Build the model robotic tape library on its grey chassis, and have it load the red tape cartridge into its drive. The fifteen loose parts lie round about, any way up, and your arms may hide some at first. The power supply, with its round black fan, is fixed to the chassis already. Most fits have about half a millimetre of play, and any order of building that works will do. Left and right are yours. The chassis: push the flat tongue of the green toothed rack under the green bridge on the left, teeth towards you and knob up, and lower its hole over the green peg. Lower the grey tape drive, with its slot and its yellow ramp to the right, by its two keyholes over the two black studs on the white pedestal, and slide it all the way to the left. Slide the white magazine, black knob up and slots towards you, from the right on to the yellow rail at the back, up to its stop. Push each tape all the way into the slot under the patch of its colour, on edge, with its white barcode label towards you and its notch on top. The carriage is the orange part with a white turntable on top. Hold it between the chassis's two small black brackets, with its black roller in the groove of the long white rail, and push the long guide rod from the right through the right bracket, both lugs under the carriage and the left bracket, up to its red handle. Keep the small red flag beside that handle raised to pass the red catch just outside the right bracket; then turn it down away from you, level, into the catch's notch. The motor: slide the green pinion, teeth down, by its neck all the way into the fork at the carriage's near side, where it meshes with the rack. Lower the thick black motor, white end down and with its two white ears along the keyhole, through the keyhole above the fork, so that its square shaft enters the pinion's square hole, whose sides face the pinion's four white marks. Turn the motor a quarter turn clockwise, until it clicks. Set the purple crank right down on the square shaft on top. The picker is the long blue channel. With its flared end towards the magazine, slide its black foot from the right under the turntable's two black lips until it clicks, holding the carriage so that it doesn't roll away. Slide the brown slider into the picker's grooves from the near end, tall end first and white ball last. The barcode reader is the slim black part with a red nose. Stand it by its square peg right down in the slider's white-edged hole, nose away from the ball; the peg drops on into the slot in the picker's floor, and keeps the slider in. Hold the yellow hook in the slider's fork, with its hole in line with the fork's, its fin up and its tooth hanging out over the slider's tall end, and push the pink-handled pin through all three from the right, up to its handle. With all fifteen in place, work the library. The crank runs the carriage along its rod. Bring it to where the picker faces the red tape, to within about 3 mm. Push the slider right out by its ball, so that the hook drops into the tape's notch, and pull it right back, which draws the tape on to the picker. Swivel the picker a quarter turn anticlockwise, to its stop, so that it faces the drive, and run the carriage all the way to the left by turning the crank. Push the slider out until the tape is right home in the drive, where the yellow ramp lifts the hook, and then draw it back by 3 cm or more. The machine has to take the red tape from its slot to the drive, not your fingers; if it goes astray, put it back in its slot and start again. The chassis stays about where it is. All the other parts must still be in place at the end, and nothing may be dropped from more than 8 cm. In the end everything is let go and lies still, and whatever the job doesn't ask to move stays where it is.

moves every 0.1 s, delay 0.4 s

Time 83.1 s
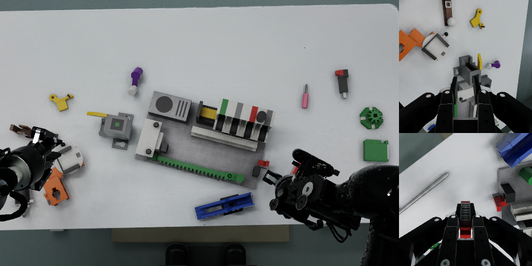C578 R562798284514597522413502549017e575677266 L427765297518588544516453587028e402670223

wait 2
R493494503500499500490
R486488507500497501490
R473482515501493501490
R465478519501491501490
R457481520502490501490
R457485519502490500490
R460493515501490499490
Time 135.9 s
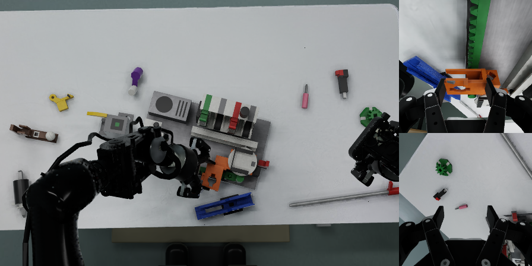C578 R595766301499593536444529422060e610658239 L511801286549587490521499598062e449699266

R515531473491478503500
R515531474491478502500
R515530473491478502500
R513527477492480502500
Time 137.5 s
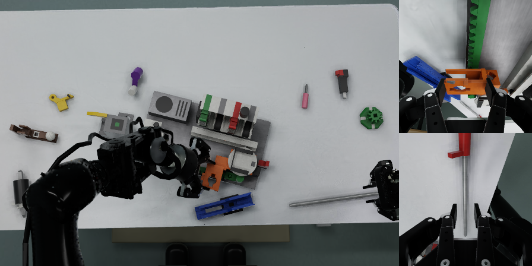C578 R604798276476597498513502401031e611681253 L511801286549587490521499598062e449699266

R495521499
R495519496
R496516497
R497514499
R497513499
R497510499
R498508499
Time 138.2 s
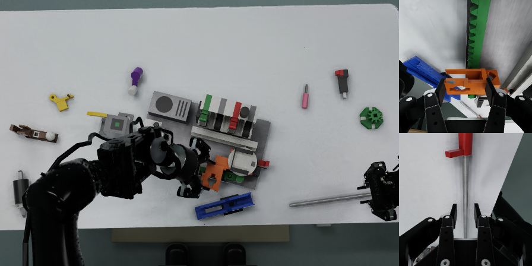C578 R602805276476597499514502401031e610686256 L511801286549587490521499598062e449699266

R498507499
R498507500
R498507500
R498506500e504507498
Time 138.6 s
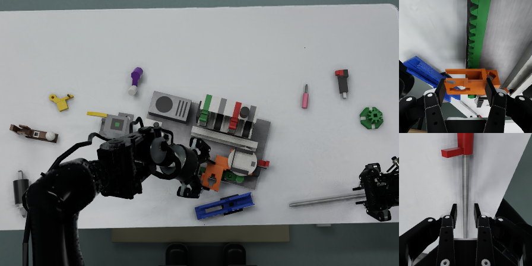C578 R602810276476597498514502401031e609689257 L511801286549587490521499598062e449699266

R498504499500500500469e504504497
R501501499499501500469
R501500499499501500483
R500500500500500500491
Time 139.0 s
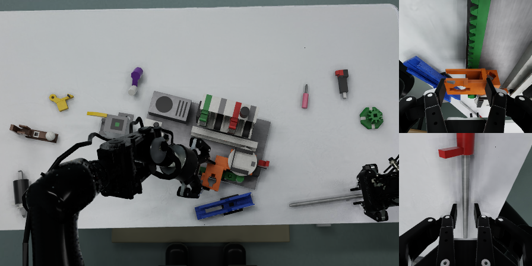C578 R600812276476597498514502401031e609692257 L511801286549587490521499598062e449699266

R500500499500500501491
R500500499500500501491
hold
hold
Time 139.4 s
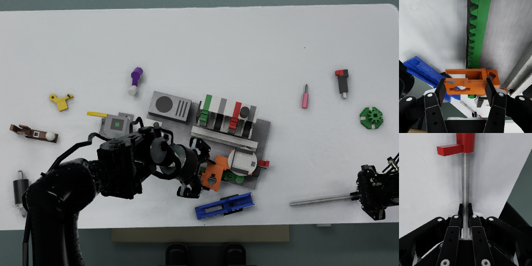C578 R601813276476597498513501401010e610692257 L511801286549587490521499598062e449699266

hold
hold
R500489500
R500479500
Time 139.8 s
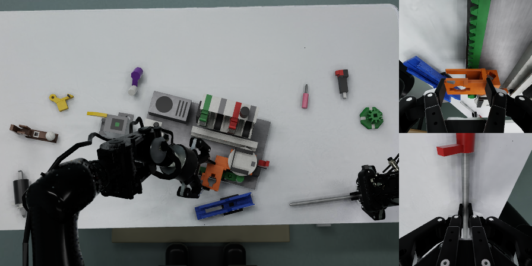C578 R601813276475597498513501401010e610691256 L511801286549587490521499598062e449699266

R500469503
R500465503
R499477504
R499492504
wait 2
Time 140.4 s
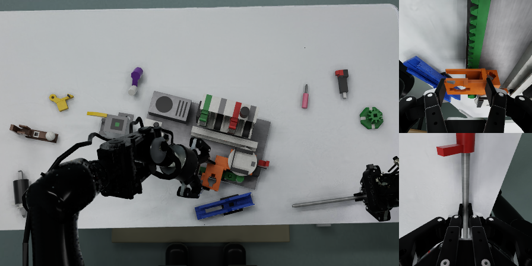C578 R601802275475597497513500401010e611685254 L511801286549587490521499598062e449699266

hold
R494499501502505500492
R487499503504509500491
R477498504507515501491
R471498506510519501492
R471497504509518501491
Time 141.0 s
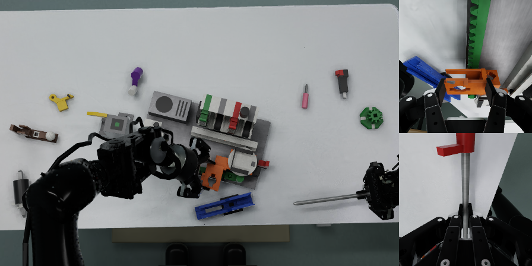C578 R600801276476597500510502401010e612681252 L511801286549587490521499598062e449699266

R474497503507516501491
R479505503505510501491
R482513502503505501492
R487516500
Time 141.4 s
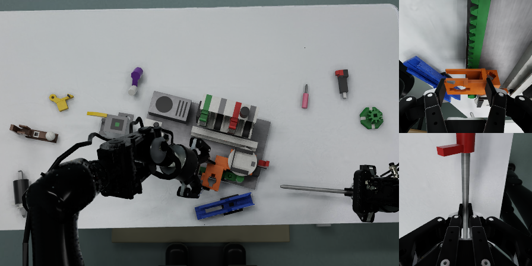C578 R591800279478596517485514402010e613679251 L511801286549587490521499598062e449699266

R489515498
R495509501
R499504500
hold
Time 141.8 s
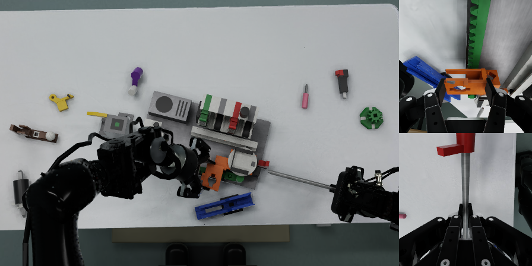C578 R584804280479595525475519405010e612681252 L511801286549587490521499598062e449699266

hold
hold
hold
hold
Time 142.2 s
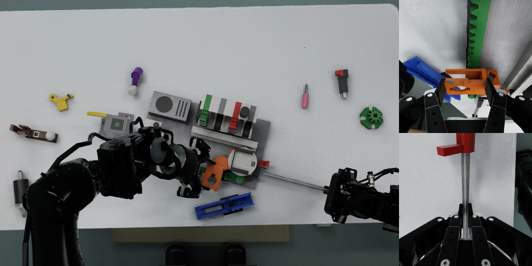C578 R583806280479595524475519405010e611684254 L511801286549587490521499598062e449699266

hold
R496500501
R492500502499499500491
R491500501
R492499502
R494499502
R493499502
R493499501
R493499501
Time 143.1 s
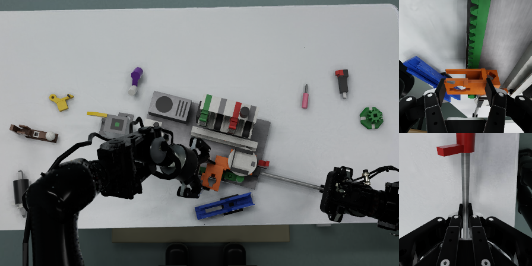C578 R580806281479595523476518405010e610684256 L511801286549587490521499598062e449699266

R496500500
R498500500
hold
hold
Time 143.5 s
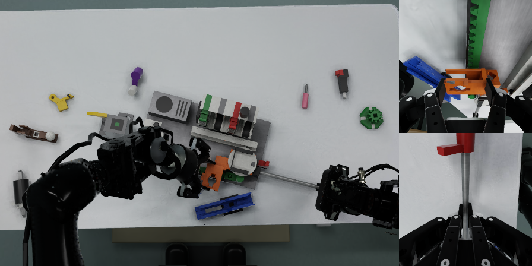C578 R577806282479595524476518405010e608684256 L511801286549587490521499598062e449699266

R495500500
R491500501
R492499501
R493500500
R492500501
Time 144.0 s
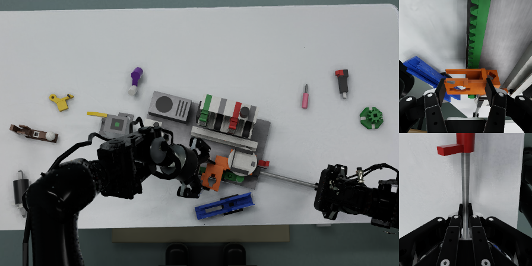C578 R577806282479595524476518405010e608684257 L511801286549587490521499598062e449699266

R494500500
R495500500
R493500501
R493499501
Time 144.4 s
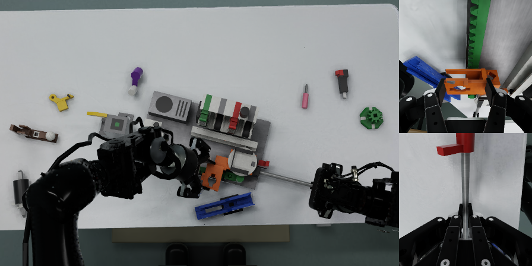C578 R573806283479595524476519405010e606685258 L511801286549587490521499598062e449699266

R494499501
R496499500
R498499500
R498499500
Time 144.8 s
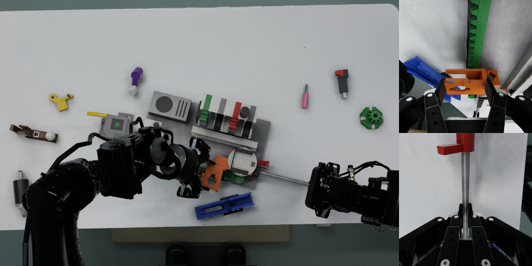C578 R573806283480595523476518405010e606685258 L511801286549587490521499598062e449699266

R498499500
R498500500
R498500500
R498499500
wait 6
R502501500
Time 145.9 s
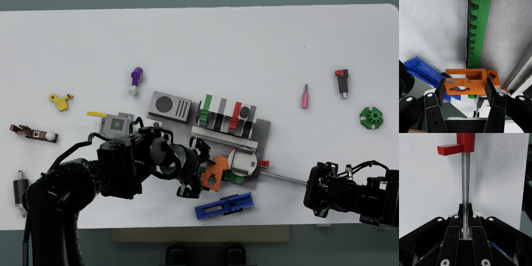C578 R572806283480595523476518405010e605685259 L511801286549587490521499598062e449699266

R496501501
R489501503
R485501504
R485501503
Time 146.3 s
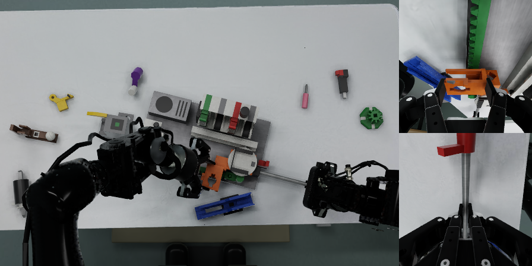C578 R571806283479595524476518405010e605685259 L511801286549587490521499598062e449699266

R485501503
R485501504
R485501504
R485501504
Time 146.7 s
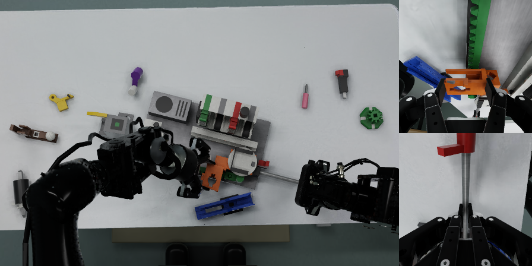C578 R565806285479595524476518405010e602685261 L511801286549587490521499598062e449699266

R486501503
R488501503
R491501502
R493501502
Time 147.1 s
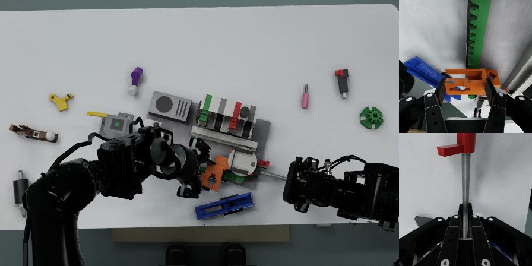C578 R559806286479595523476518405010e598686263 L511801286549587490521499598062e449699266

R494501502
R495501501
R495501501
R494501501
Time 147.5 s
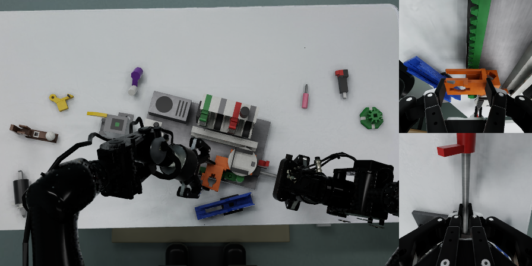C578 R555806288479595524476518405010e596687264 L511801286549587490521499598062e449699266

R495501501
R498501500
hold
hold
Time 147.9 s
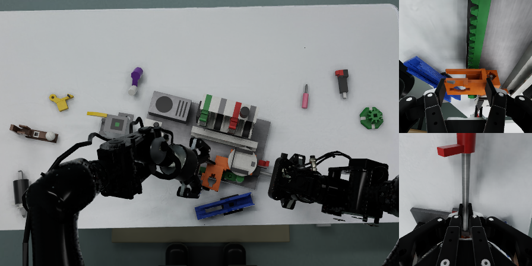C578 R552806288479595524476518405010e594687265 L511801286549587490521499598062e449699266

hold
hold
hold
hold
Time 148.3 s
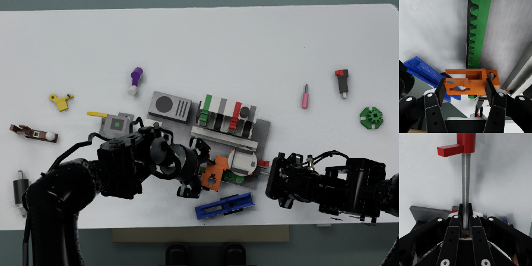C578 R551806288479595524476518405010e594688265 L511801286549587490521499598062e449699266

hold
R501501500500501500516
R501501500500501500516
R501500500500500500512
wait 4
R503485498
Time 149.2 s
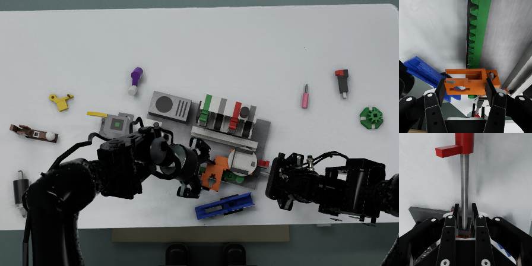C578 R552806288479595523476518405024e594687264 L511801286549587490521499598062e449699266

R506471494
R505479497
R502493500
hold
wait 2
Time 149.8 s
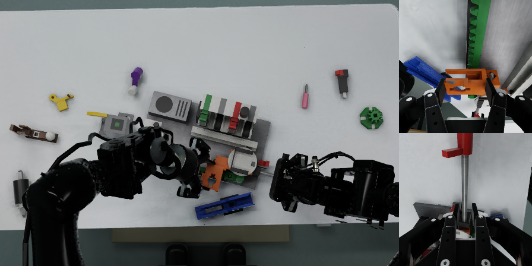C578 R553799287479595524476519405024e596683263 L511801286549587490521499598062e449699266

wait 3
R502496499499504503509
R504492498497509506509
R508489497495516511506
R510487496495520515500
R513488495494523517500
R515490493492525518500
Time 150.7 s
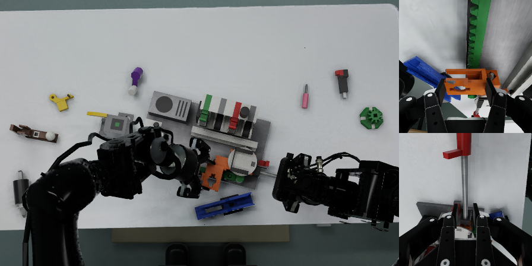C578 R554797286477595523469515406032e601681260 L511801286549587490521499598062e449699266

R515492494492526518500
R515493494493526517500
R515494493493525517500
R515495493492525518500
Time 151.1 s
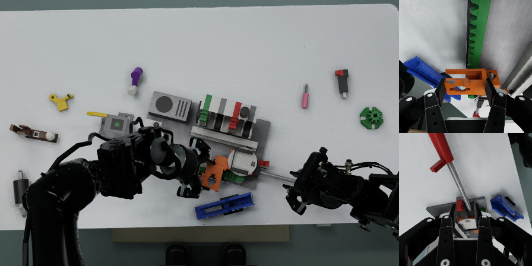C578 R558791285461589524440496420033e613681251 L511801286549587490521499598062e449699266

R516497494492525518500
R517499495493525517500
R517501494493525517500
R517502493492525517500
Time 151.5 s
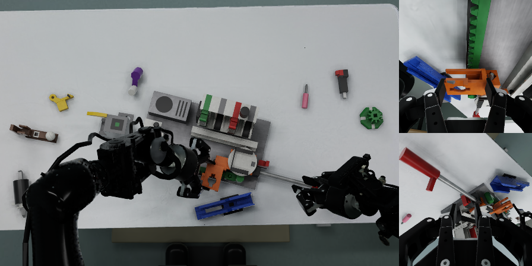C578 R564788283449580532420470448033e623684241 L511801286549587490521499598062e449699266

R517504493492525517500
R517505493492525517500
R517507492492525517500
R516508492492524517500
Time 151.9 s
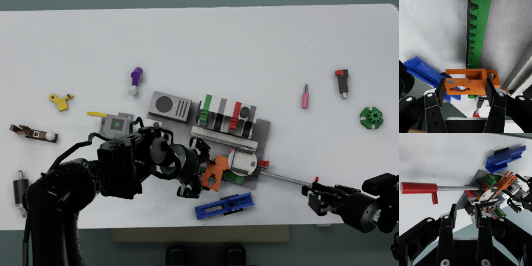C578 R571787281442569544419444482033e629688233 L511801286549587490521499598062e449699266

R515511490491524517500e506520488
R515512490492524517500e506522486
R517514488491524517500
R515516488491524517500
